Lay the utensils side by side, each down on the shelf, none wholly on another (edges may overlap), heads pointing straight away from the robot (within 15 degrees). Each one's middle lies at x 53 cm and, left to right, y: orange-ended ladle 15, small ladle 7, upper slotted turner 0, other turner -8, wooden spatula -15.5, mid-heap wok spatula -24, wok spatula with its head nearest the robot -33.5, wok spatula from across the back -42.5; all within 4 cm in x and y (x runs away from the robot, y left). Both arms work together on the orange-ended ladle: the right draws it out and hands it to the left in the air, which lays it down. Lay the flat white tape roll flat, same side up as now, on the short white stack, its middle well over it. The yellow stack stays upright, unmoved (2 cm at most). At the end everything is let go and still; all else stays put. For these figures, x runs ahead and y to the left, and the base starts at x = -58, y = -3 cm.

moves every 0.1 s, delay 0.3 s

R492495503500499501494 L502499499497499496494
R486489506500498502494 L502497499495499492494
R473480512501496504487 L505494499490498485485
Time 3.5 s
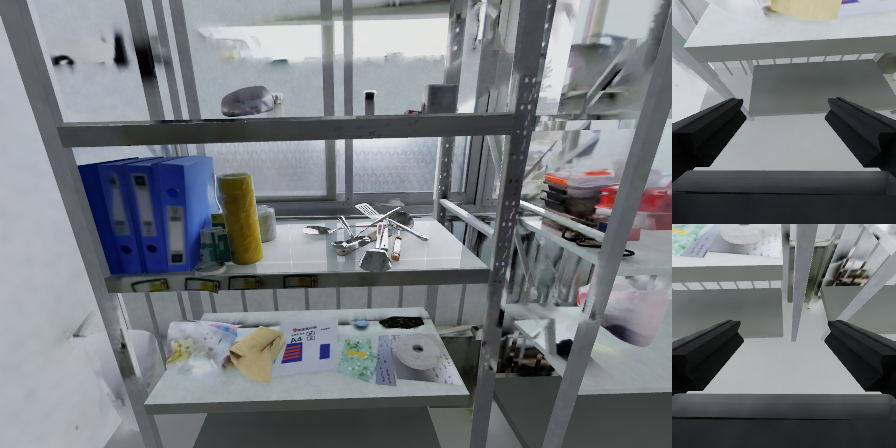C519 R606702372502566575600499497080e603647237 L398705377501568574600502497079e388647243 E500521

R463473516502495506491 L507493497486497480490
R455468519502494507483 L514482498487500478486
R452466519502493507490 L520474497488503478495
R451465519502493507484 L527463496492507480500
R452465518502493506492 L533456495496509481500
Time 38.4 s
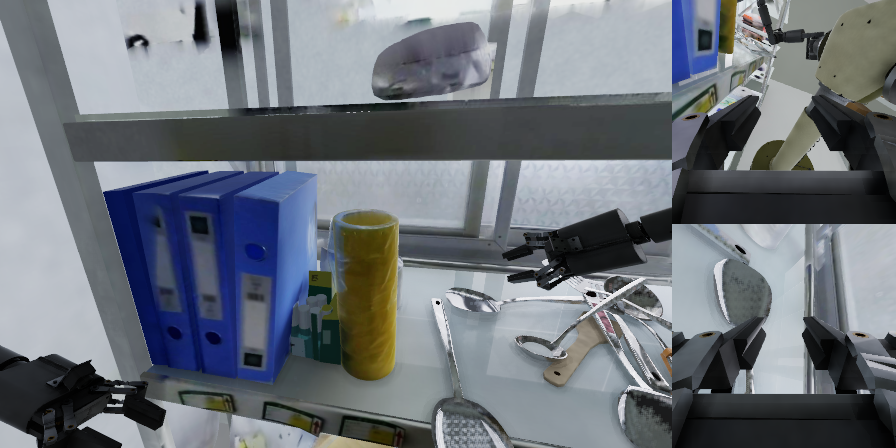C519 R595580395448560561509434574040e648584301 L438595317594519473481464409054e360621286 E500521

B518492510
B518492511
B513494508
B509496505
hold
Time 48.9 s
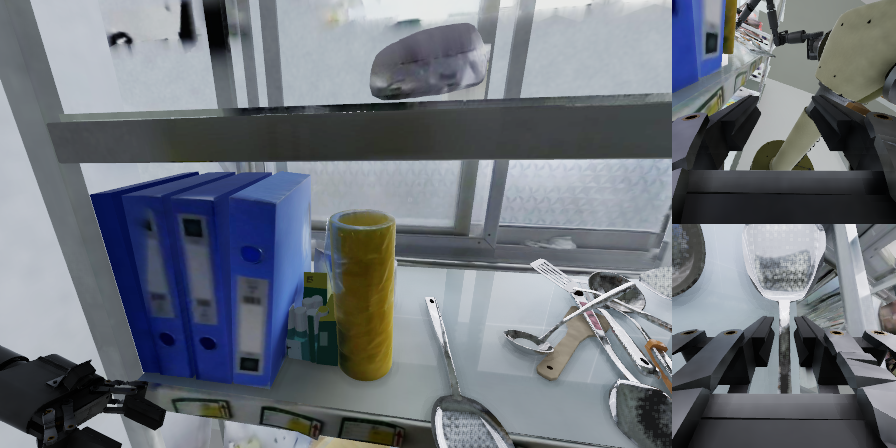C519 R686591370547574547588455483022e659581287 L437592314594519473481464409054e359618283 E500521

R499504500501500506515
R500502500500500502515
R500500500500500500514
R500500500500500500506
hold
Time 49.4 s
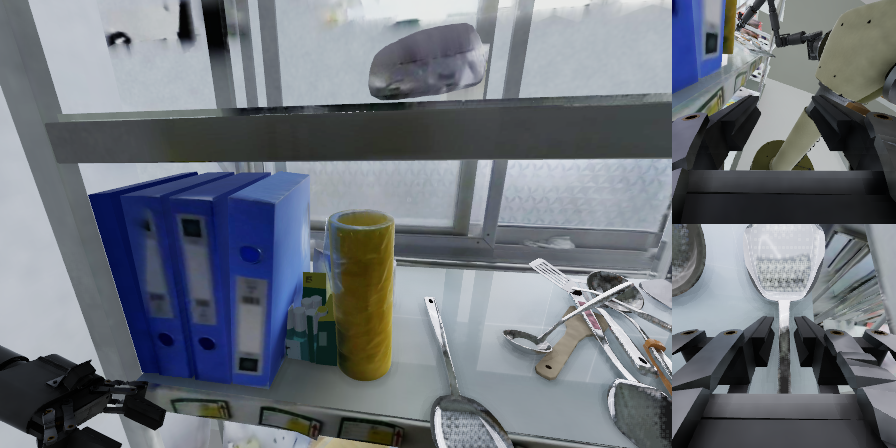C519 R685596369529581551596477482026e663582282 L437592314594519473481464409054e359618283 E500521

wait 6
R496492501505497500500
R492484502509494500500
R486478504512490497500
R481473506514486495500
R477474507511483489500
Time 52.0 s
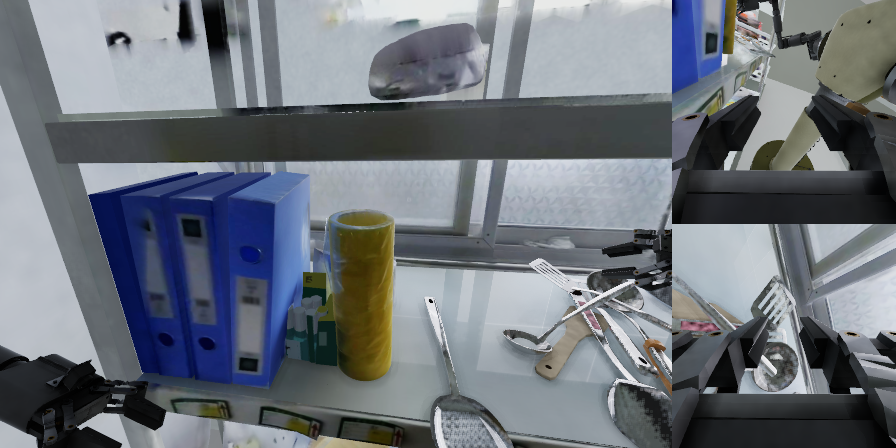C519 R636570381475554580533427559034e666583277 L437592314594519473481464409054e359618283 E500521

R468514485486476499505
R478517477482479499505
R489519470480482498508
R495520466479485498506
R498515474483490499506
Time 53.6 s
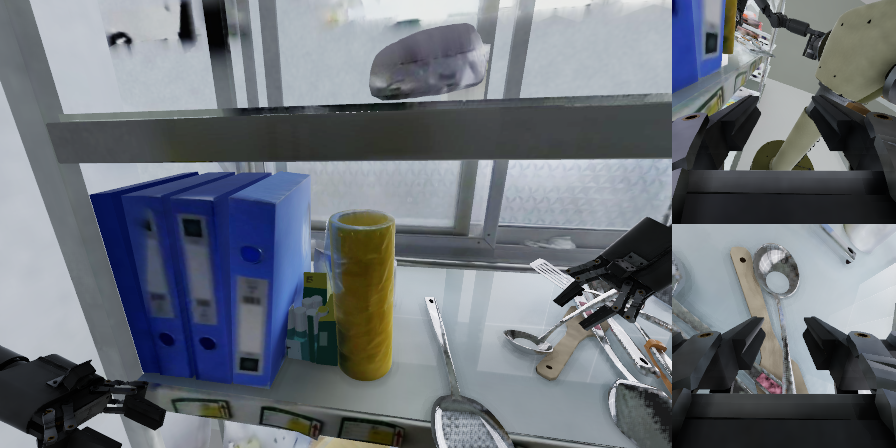C519 R610589366440580508470468590042e643556302 L437592314594519473481464409054e359618283 E500521

R499507500500500500460
R500502500500500500460
R500500500500500500469
R500500500500500500472
R500501500500500500472
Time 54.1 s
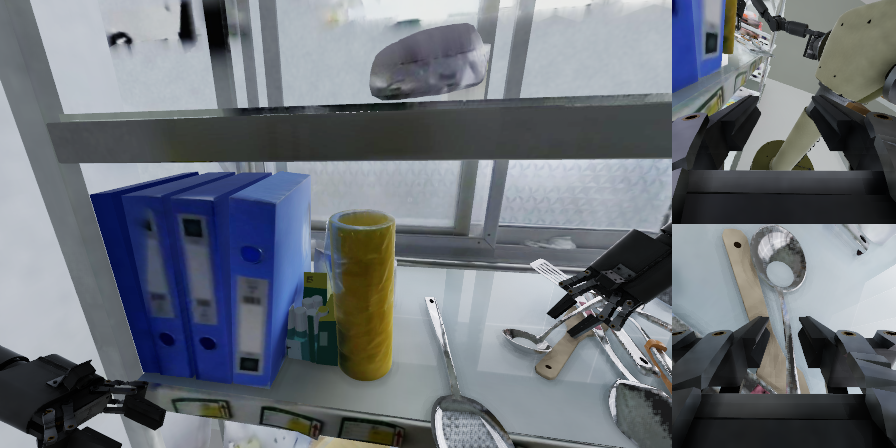C519 R608595366441580508470469590030e644561302 L437592314594519473481464409054e359618283 E500521

R500500500500500500472
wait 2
R499495501504501501490
R498488501509502503490
R498480501515503506490
R498475501518503508490
R499481500515502506490
R500487500510502504490
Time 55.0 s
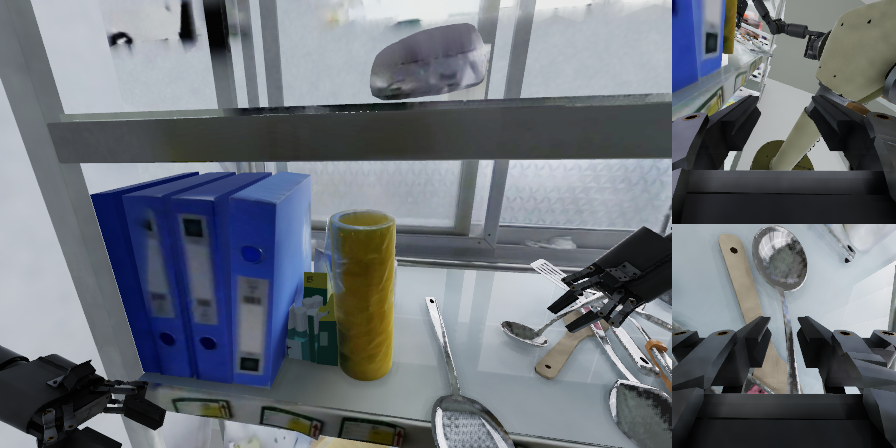C519 R607591367438577517473459587029e647566300 L437592314594519473481464409054e359618283 E500521

R500493500505501502490
hold
hold
hold
B495501500
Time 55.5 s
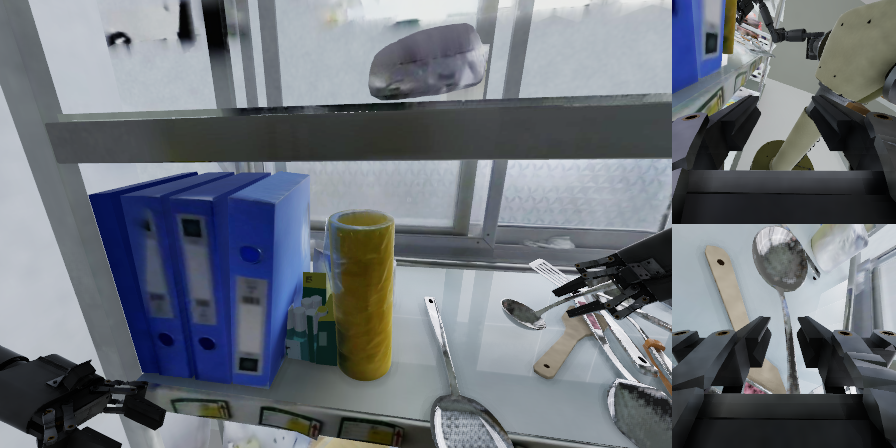C519 R607583367434567533480441578029e654576293 L437592314594519473481464409054e359618283 E500521

B490502500
B486502500
B483503500
B482502500
B482502501
B481502501
B481502501
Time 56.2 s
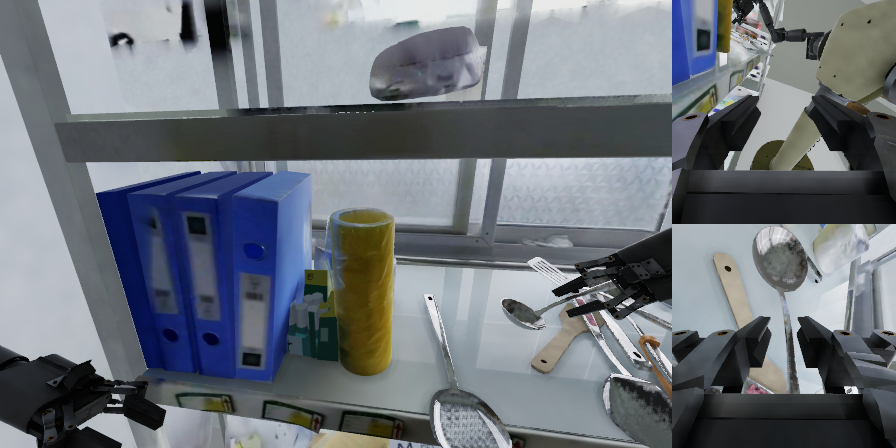C519 R609584368434567533479441578029e656577293 L439593314594519473481464409054e361619283 E500521

B481501500
B481501500
B482501500
B482501500
B482501500
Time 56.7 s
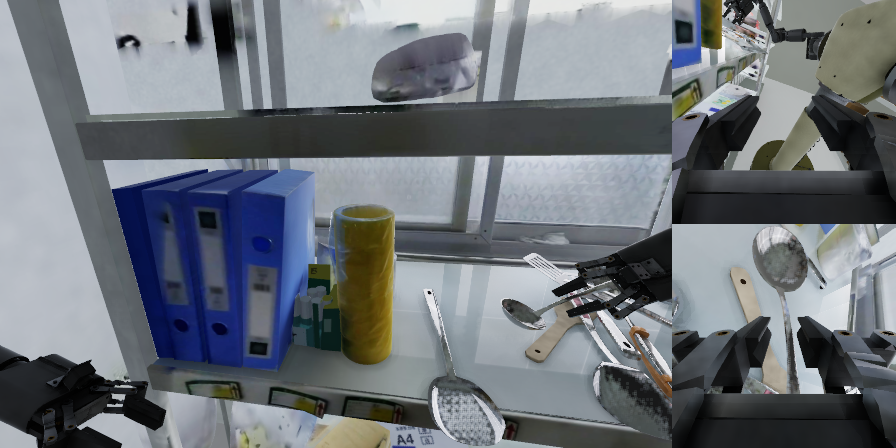C519 R609585367434567533480441578029e656578293 L439594314594519473481464409054e361619283 E500521

B482501500
B481501500
B481501500
B481501501
B481501501
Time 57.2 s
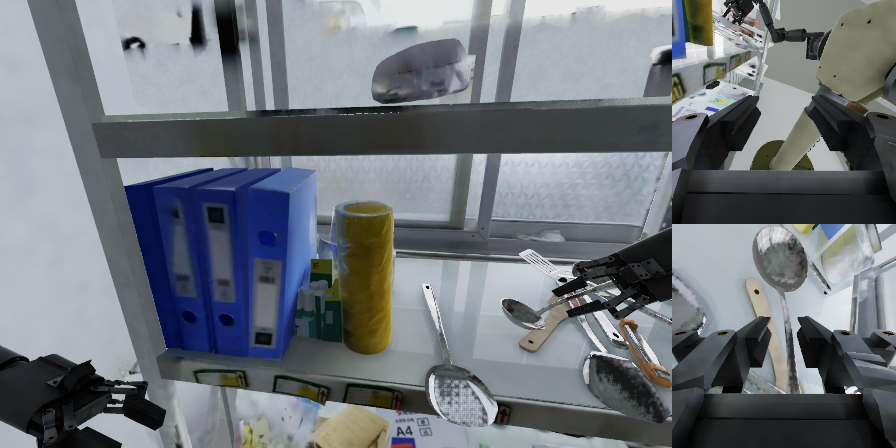C519 R608585370433567532479441578029e656578296 L439594314594519474482464408054e361620283 E500521

B482501500
B482501500
B487501500
B491500500
hold
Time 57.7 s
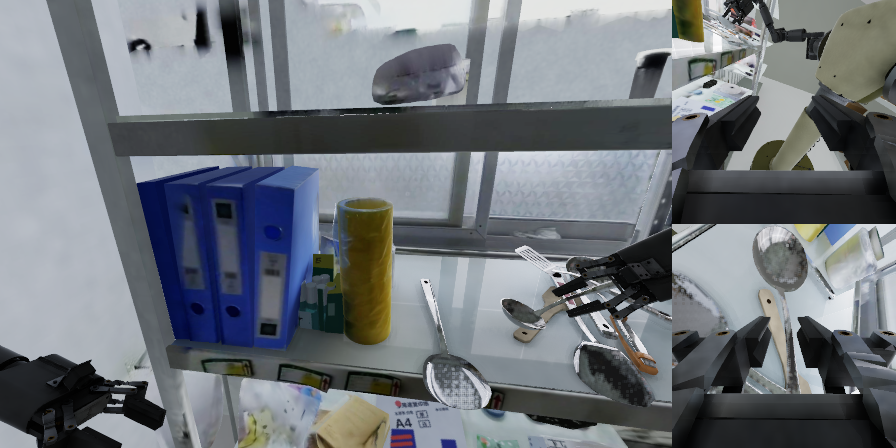C518 R607583369433567532479441578029e655576295 L438592314594519474482464409054e360617282 E500521

hold
hold
hold
R497498509502504500490
R493496517504508500490
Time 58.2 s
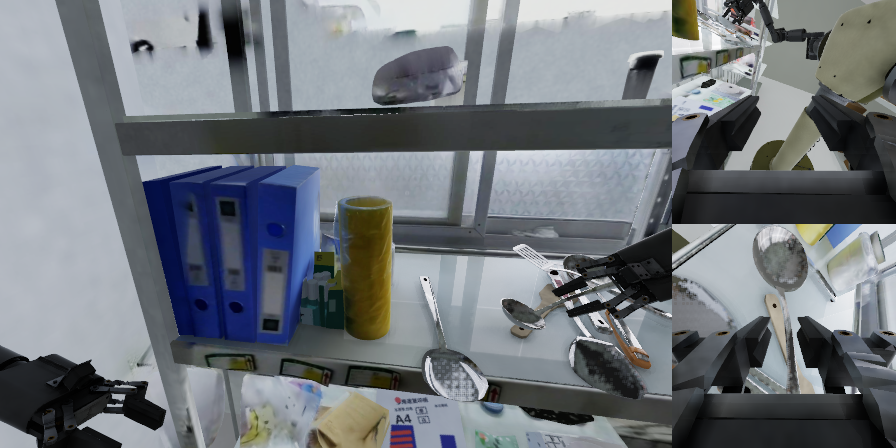C518 R605582370434567533480441578029e653576296 L436591317594519473481464409054e357617286 E500521

R488494531507515500490
R485492543510520500490
R482490549511523499490
R480489551512524499490
R479489549512524499490
R480491547511524500490
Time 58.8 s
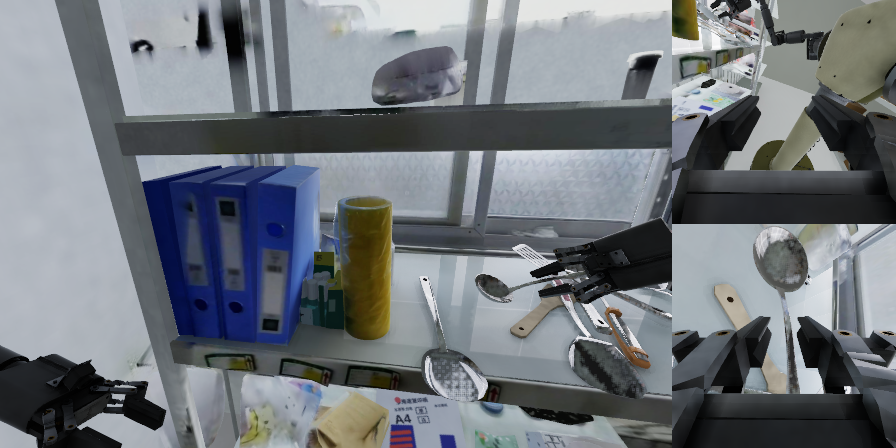C518 R601579386446562557500433574028e651581296 L436591317594519473481464409054e357617286 E500521

R479492541509523503490
R479494534507522505490
R479497525505521509490
R478499519504520512490
R478504511502520515490
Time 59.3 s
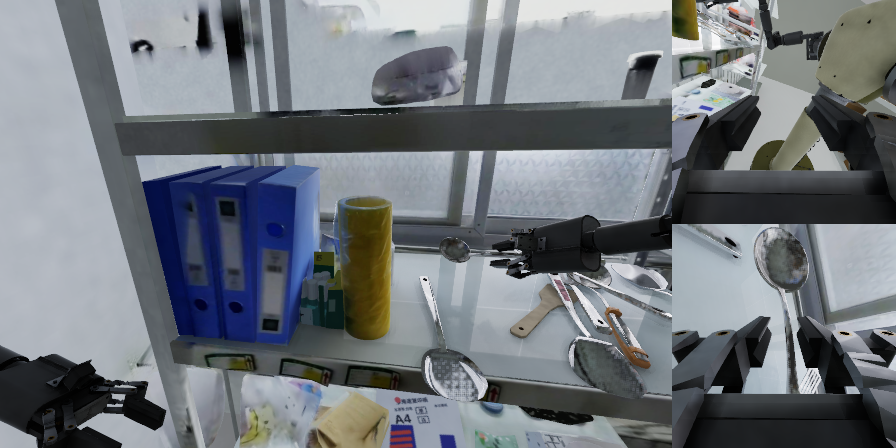C518 R591575410478549584532422554028e637588304 L436591317594519473481464409054e357617286 E500521

R478506505500519518490
R478507503500518519490
R478507502500518519490
R477508501500518519490
R478507502500519519490
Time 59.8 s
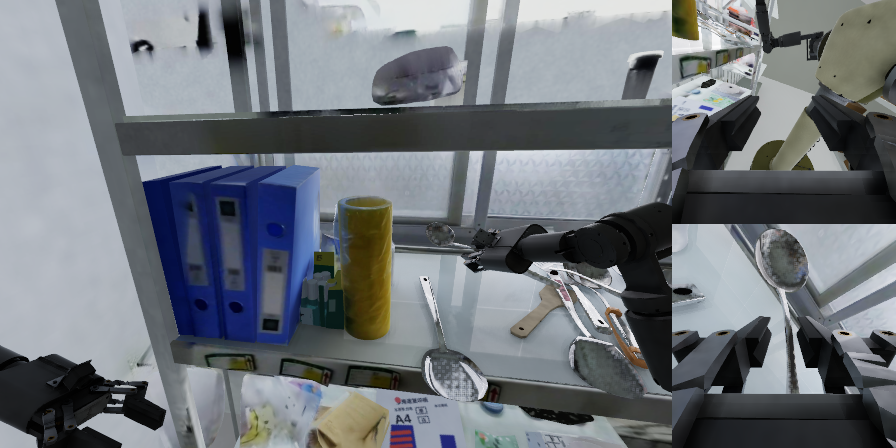C518 R581576418500542591569435531028e614594311 L436591317594519473481464409054e357617286 E500521

R479508501499518519490
R479508500498518518490
R485510498493517517490
R489512495489515517490
R495513493488512515490
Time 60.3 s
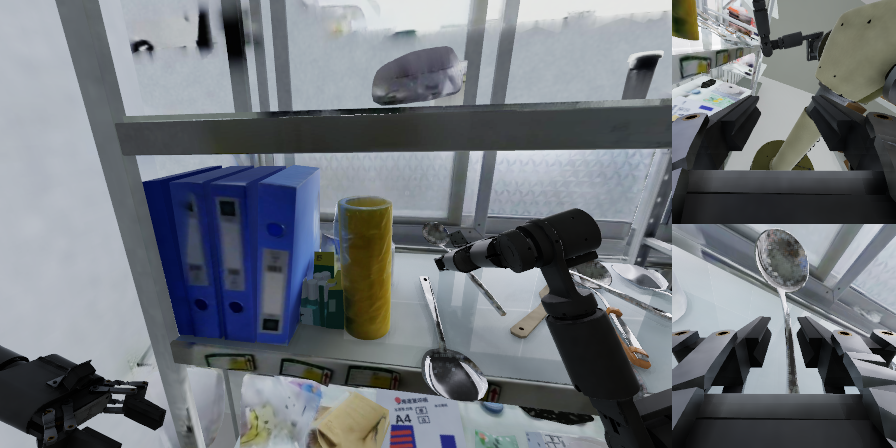C518 R570581419516546588594466501028e590594313 L436591317594519473481464409054e357617286 E500521

R497514493487510513490e490470506
R499513495490507509490e498478505
R500511497494504505490
R500513498497502502490
R499512499
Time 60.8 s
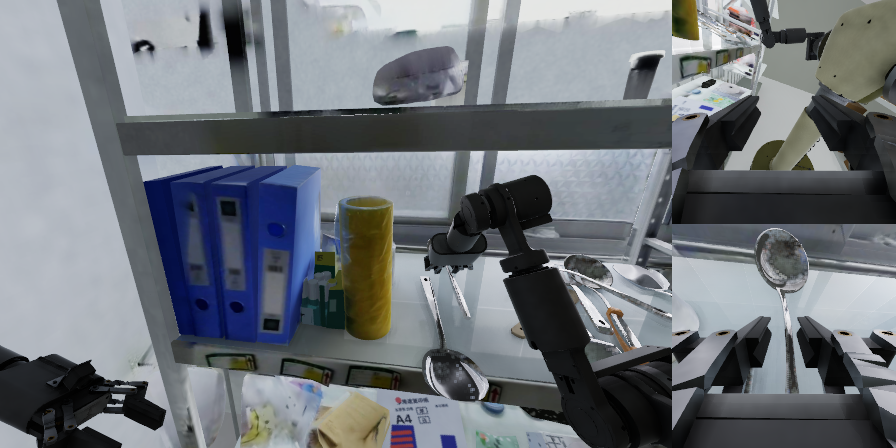C518 R566588417520565573598490482028e577583315 L436591317594519473481464409054e357617286 E500521

R500507500500500500514
R500502500500500500506e506502501
R500500500500500500505e505500501
hold
hold
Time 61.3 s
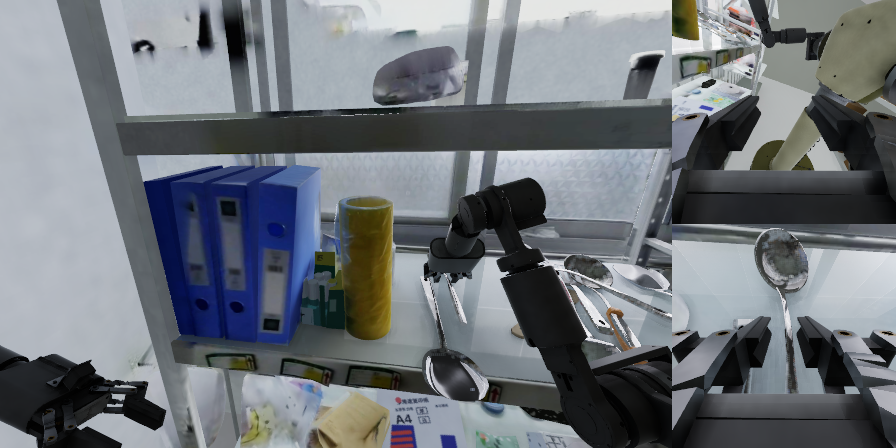C518 R566593416519570569598493479030e576582315 L436591317594519473481464409054e357617286 E500521

hold
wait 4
R503492496502495501500
R506482492504491502500
R519477489505486503500
R528475488506481503500
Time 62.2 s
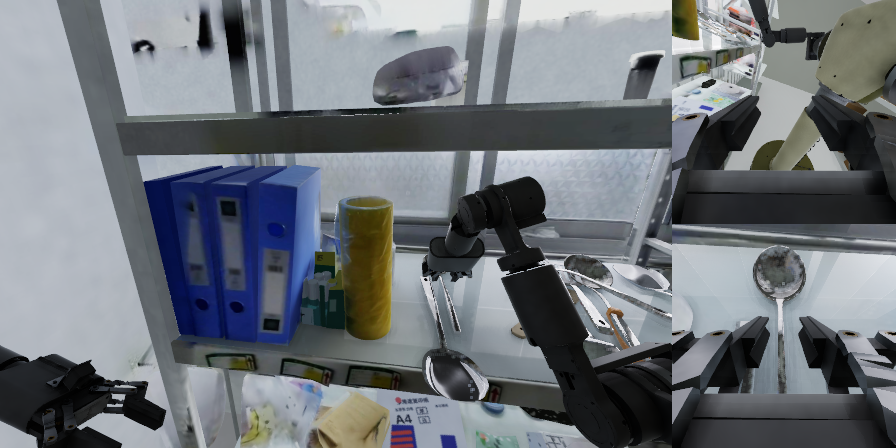C518 R566593416519570569598493479032e577582315 L436591317594519473481464409054e357617286 E500521

R546483492505480502500
R557491496503480501500
R564495496502482500500
R564495495502482499500
R564498492501485497500
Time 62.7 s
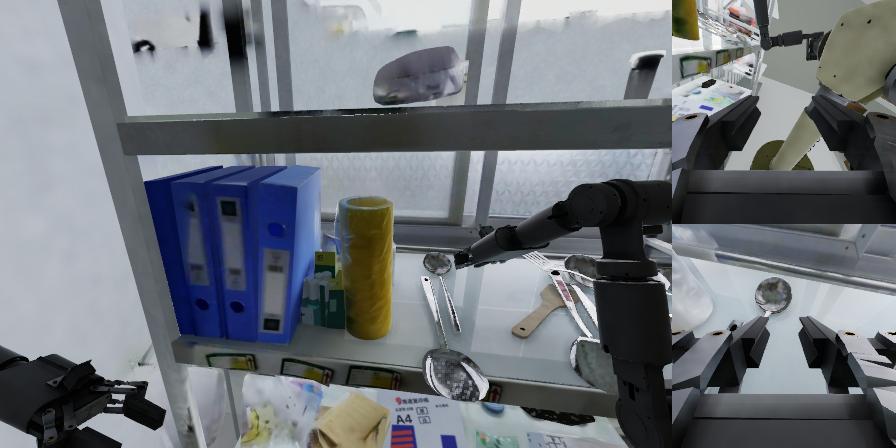C518 R580581411492563577599497513032e599589315 L436591317594519473481464409054e357617286 E500521

R563499489501488495500
R562502485501492492500
R562504481501495490500
R560508478500497488506
R560509476500499486506
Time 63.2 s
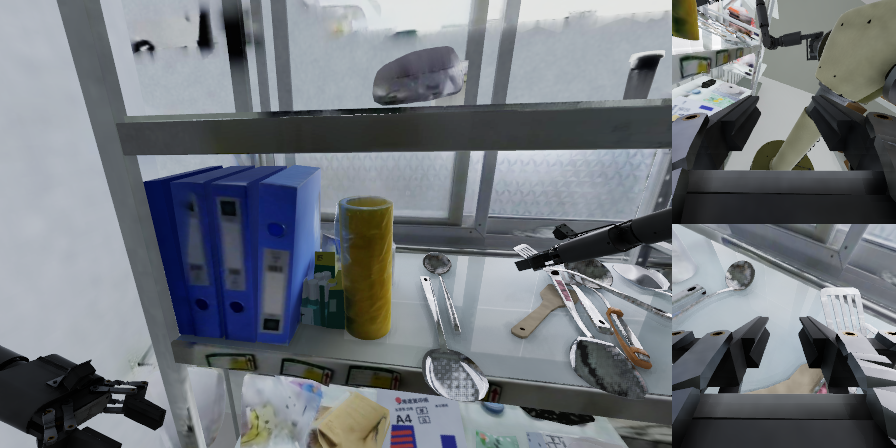C518 R613580406474562574591489540032e627588310 L436591317594519473481464409054e357617286 E500521

R556509477500500486507
R552508479500500487505e532501476
R538506484500500491500e525501480
R526504489500500494500
R512502495
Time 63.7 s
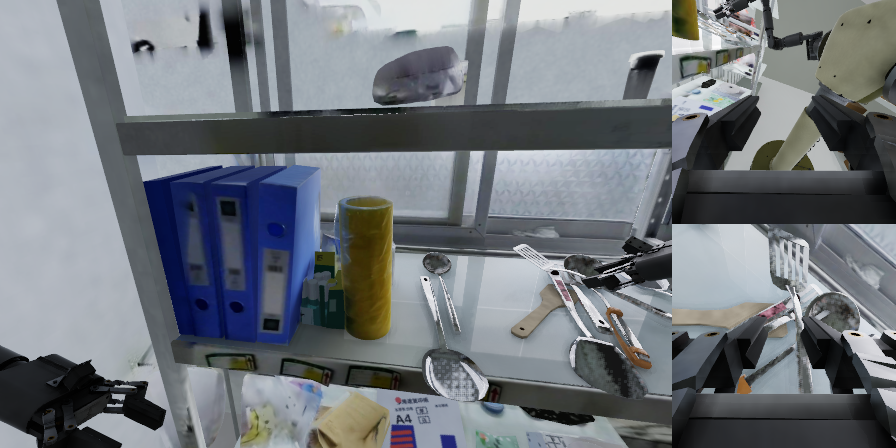C518 R643584394486567573584469545037e644588301 L436591317594519473481464409054e358617286 E500521

R504501499
hold
hold
R500504504498504499500
R500509508495508498500
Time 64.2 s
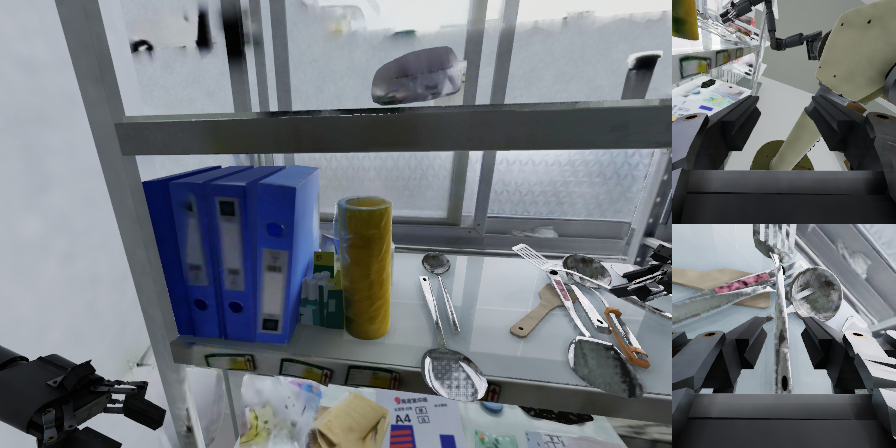C518 R652585390491568573581462545038e650588295 L436591317594519473481464409054e357617286 E500521

R500511508496507498500
R500512507498504498500
R500513505
R500513504
R500508502500501500461
R499504500499500500461
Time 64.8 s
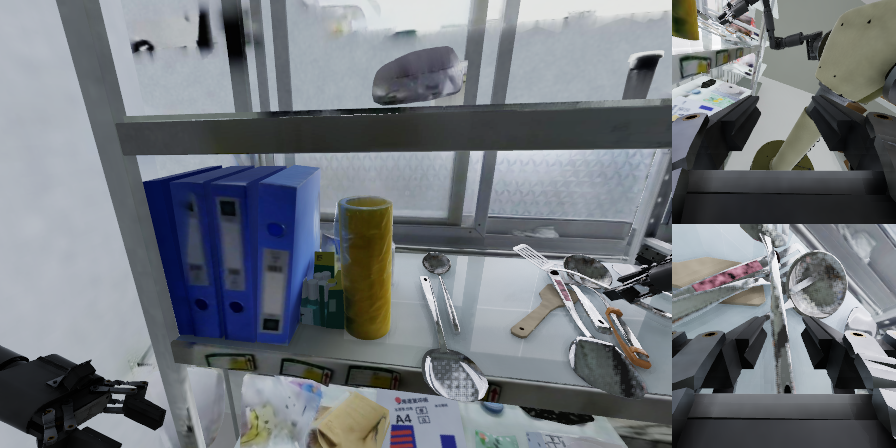C518 R653589393500572570584462539038e648588297 L436591317594519473481464409054e357617286 E500521

R500500500500500500500 B500500500
R500500500500500500516
R500504499499500500526
R500502499499500500525
R500500500500500500507
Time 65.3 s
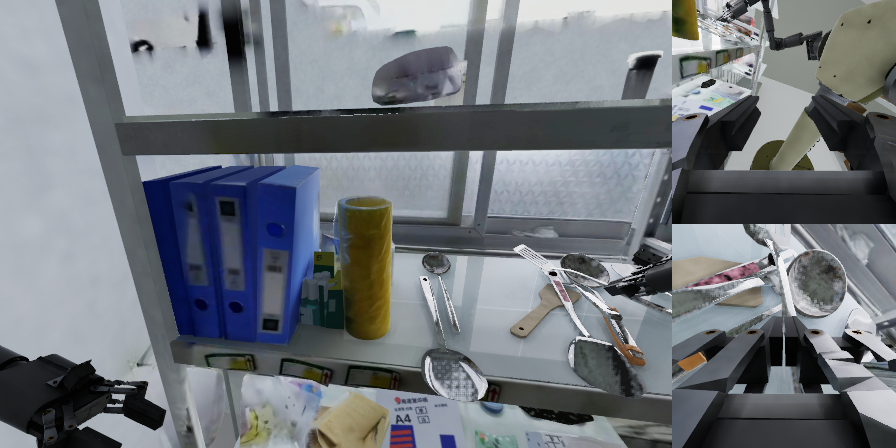C518 R653590394500571571584461539002e648589297 L436591317594519473481464409054e357617286 E500521

hold
hold
R499493499500500500494
R499486498500500500494
R503485499501497499506
R507487501501494499511
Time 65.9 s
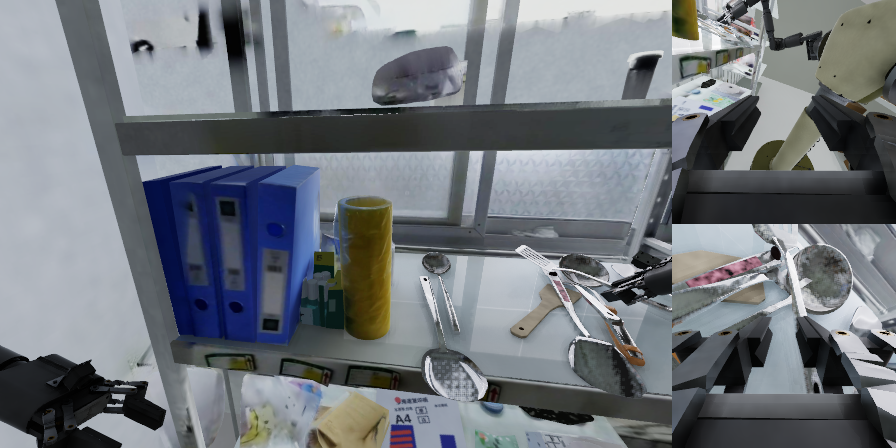C518 R653591394500572570584462539026e648589297 L436591317594519473481464409054e357617286 E500521

R510492502501493499521
R510495502502492499515
R506498501501496499510
R502499500
hold
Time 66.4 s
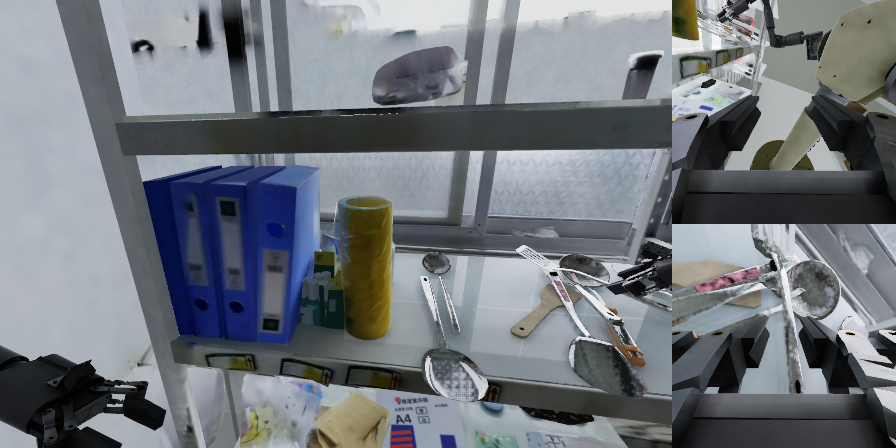C518 R654586394496571570580460545033e649584297 L436591317594519473481464409054e357617286 E500521

hold
hold
R504506504498501501500
R509513507495501503500
R507514507496501502500
R503513506498501501500
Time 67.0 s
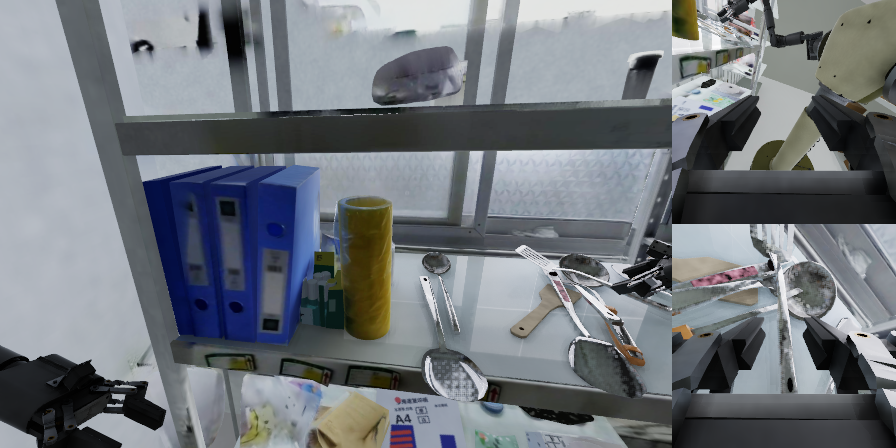C518 R657586394494571570578460548042e651583297 L436591317594519473481464409054e357617286 E500521

R501513504
R500512503
R500507502500500500460
R500502500500500500460
R500500500500500500470
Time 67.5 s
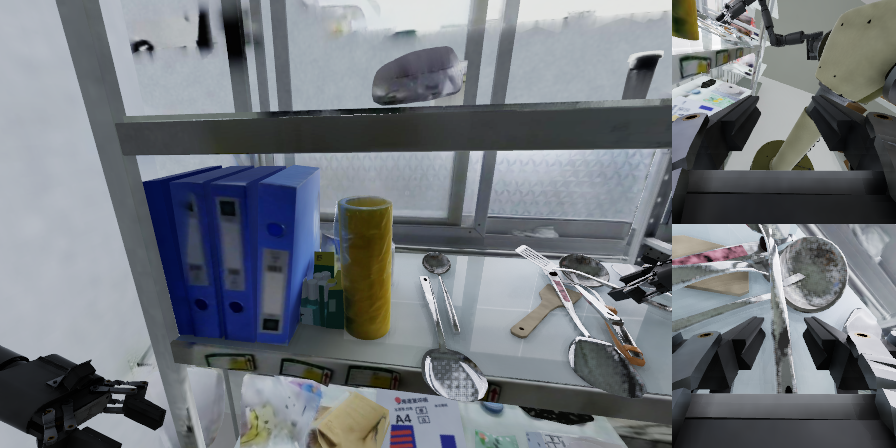C518 R659593397493574567580464548042e650582298 L436591317594519473481464409054e357617286 E500521

R500500500500500500476
R500500500500500500476
R500500500500500499476
hold
hold
R497489501503499501490
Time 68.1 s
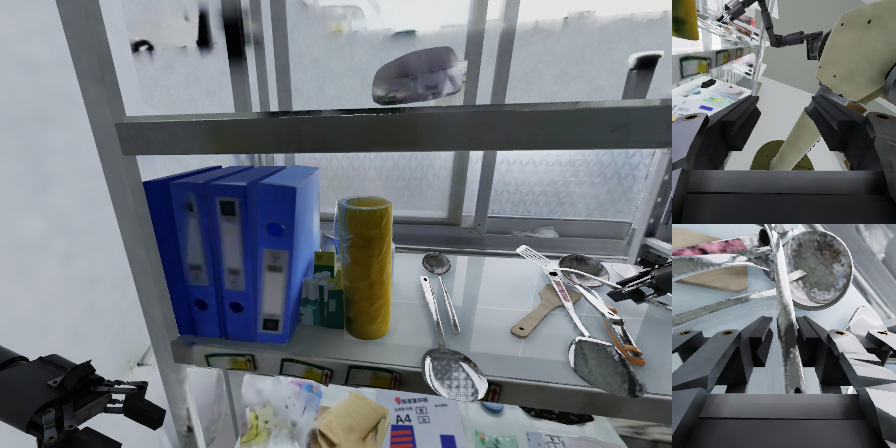C518 R659594397493574567580464548025e650584297 L436591317594519473481464409054e357617286 E500521

R494479501507499501490
R493476501509499501490
R493478501508499501490
R496487501504500500490
R499496500
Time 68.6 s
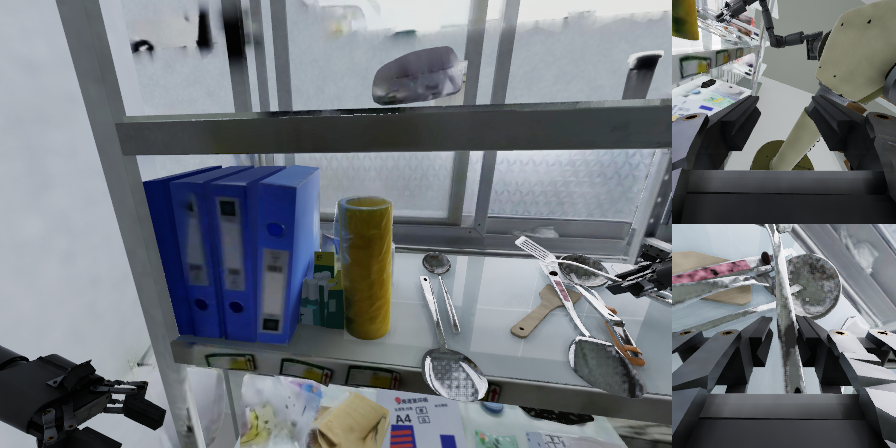C518 R657589398492569571580461547025e650584297 L436591317594519473481464409054e357617286 E500521

hold
hold
hold
R490499504501503498490
R481497507503506496490
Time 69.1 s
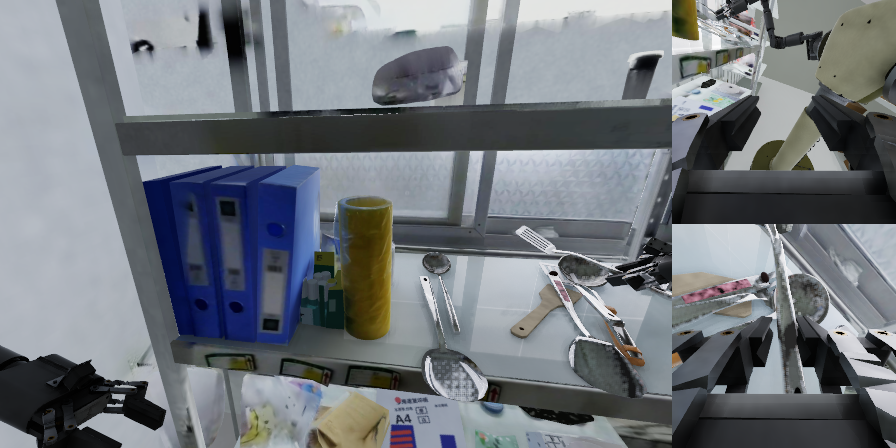C518 R656584398491566575580459545025e649586297 L436591317594519473481464409054e358617286 E500521

R465495513504511493490
R453494518505515490490
R444493517506516490490
R442493513506518492490
R440496504504519498490
R439498496504519502490
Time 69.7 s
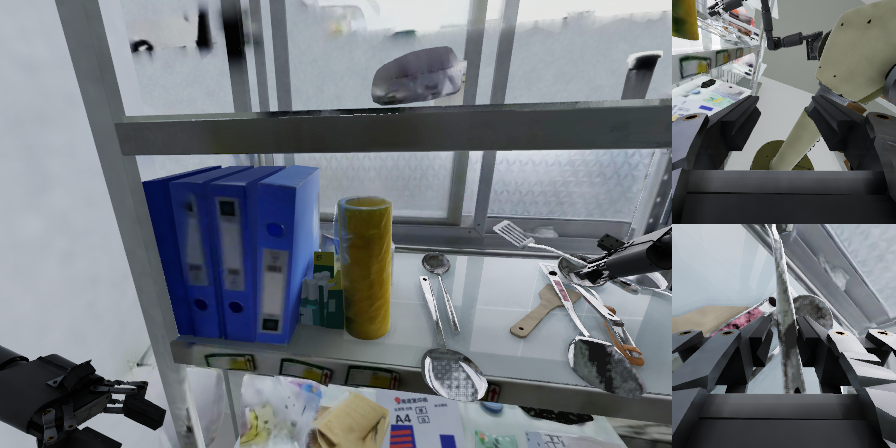C518 R640582404514561578582448526025e637590303 L436591317594519473481464409054e357617286 E500521

R439502486503519507490
R439505480502518512490
R440507477502518513490
R439507476502519513490
R444507478501518513490
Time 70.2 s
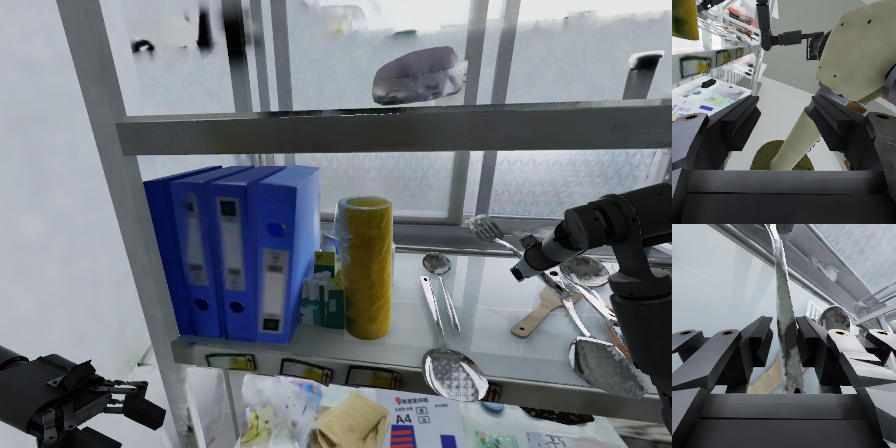C518 R609583403539558572587451491025e607589314 L436591317594519473481464409054e357617286 E500521

R447507480501516512490e452483496
R467516487495511509490e471483498
R485523493489506507490
R496520497490504506490
R498513499492502504490
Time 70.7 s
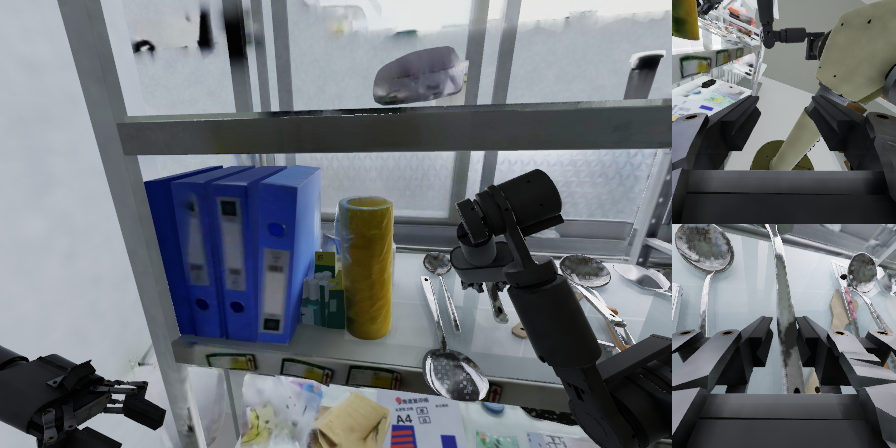C518 R581588393546567558588472462024e579583315 L436591317594519473481464409054e357617286 E500521

R500507500496502502514
R500502500500501501512
R500500500500500500511
R500500500500500500505
hold
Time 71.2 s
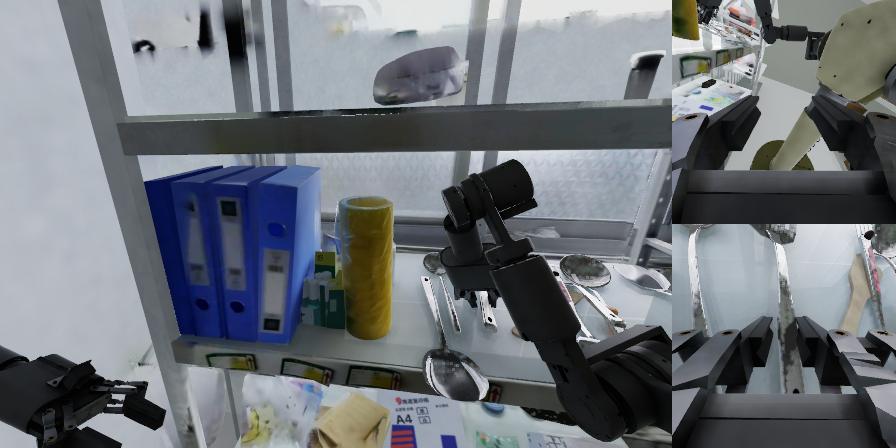C518 R579595391544577546588474460027e574578315 L436591317594519473481464409054e357617286 E500521

hold
hold
hold
hold
hold
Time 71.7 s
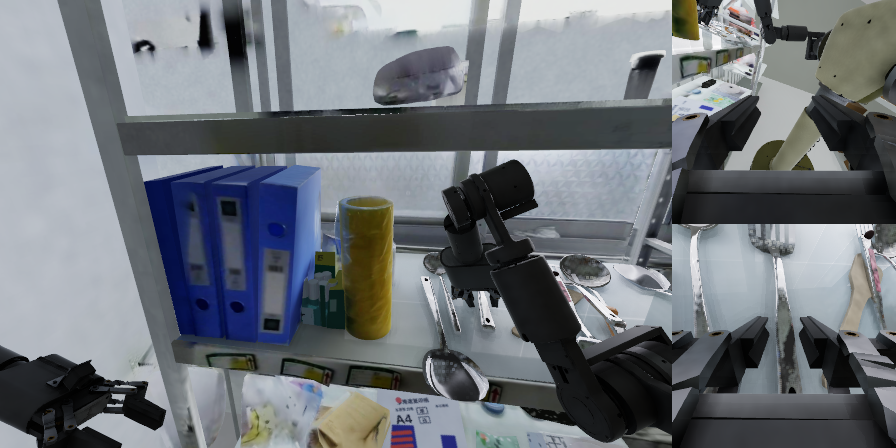C518 R579595391544577546588474459034e574578315 L436591317594519473481464409054e357617286 E500521

hold
R497495500504500501500
R494490500508499503500
R490483500514499505500
R486478501519499507500
R477476498520497506500e507517497
R469475495520496504500e505515496
R464478493517494501500
R462482492514494500500
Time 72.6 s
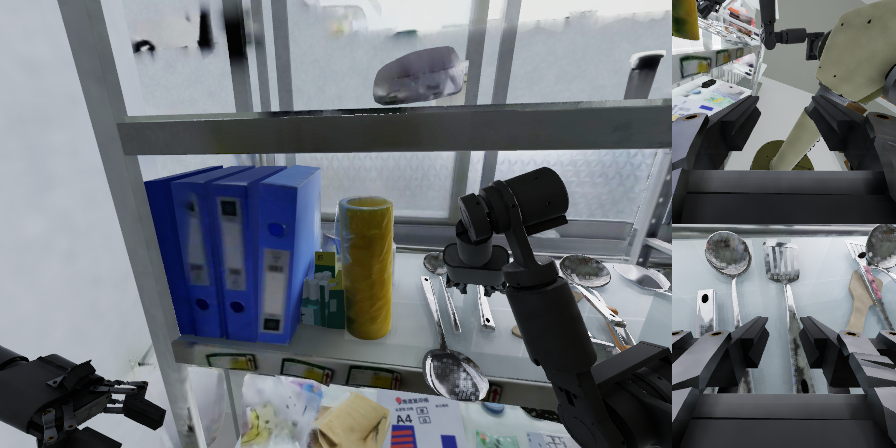C518 R573586392537567564590492457034e575584314 L436591317594519473481464409054e357617286 E500521

R470487493509495500500
R480491495506496500500e503497501
R491496498503498500500e507496503
R498499500
hold
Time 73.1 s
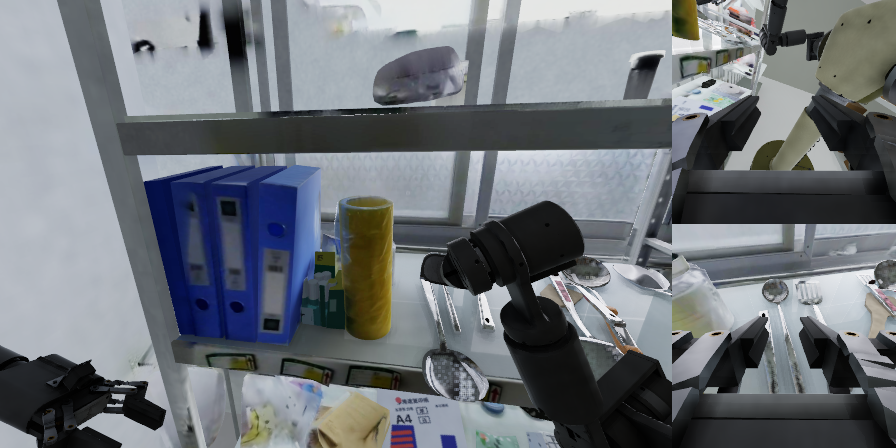C518 R556577389529549582593504465034e574589311 L436591317594519473481464409054e358617286 E500521

hold
B499495498
B498490497
B497485497
B496482496
B496481496
B496481496
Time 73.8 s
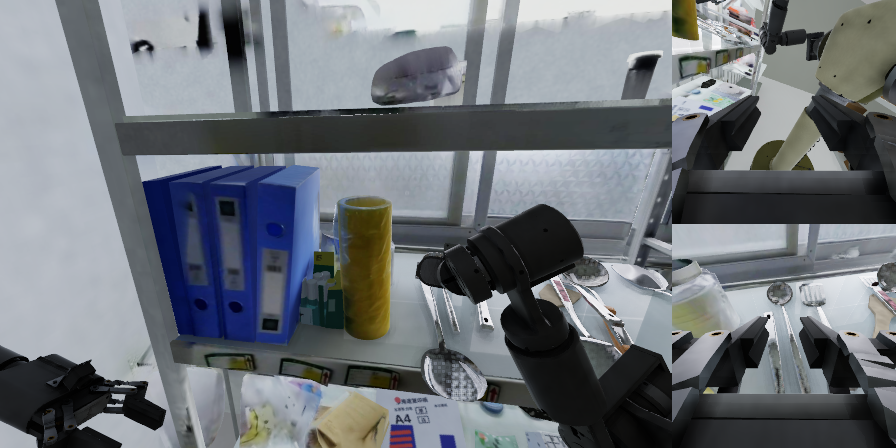C518 R555576388528547584594505466034e576589312 L436591316594519473481464409054e358617286 E500521

B496482496
B496482496
B496482495
B495482495
B495481496
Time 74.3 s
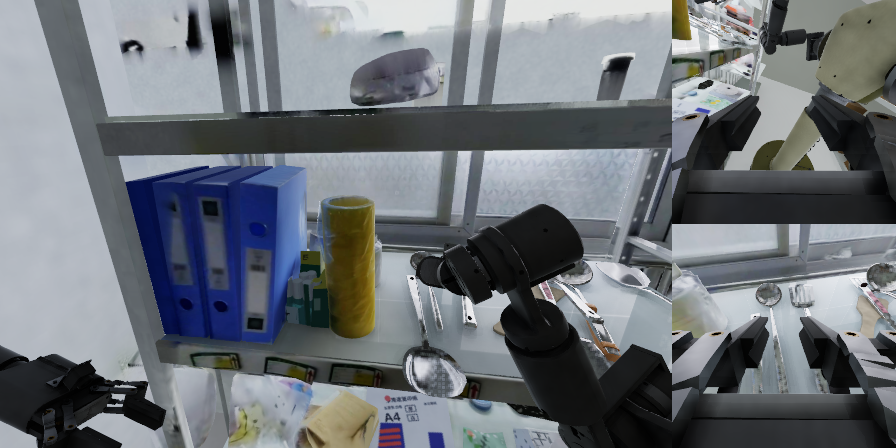C520 R556578387527547584594505467034e577591310 L438593314594519473482464409054e360619283 E500521

B495481496
B495481496
B495481496
B495481495
B495481495
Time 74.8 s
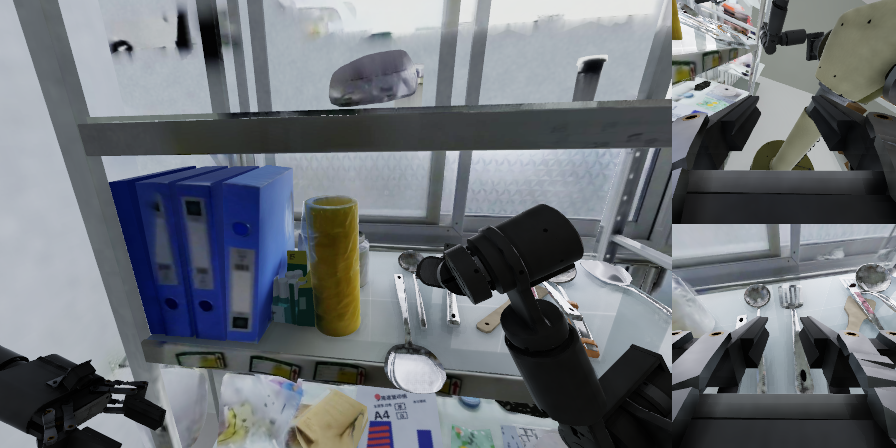C519 R555578390528547583594505466034e575591313 L436593318594519473481464409054e358619288 E500521

B496481496
B496482496
B496482496
B495482496
B495481496
